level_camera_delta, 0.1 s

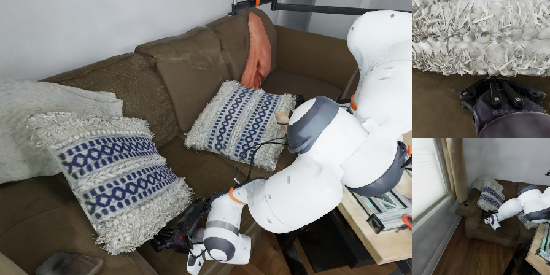R -201 769 371, -96 16 22, 27 58 77, 0. Camera 844, 0 66 75, 100 0 0

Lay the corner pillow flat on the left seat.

R500491504500500501500
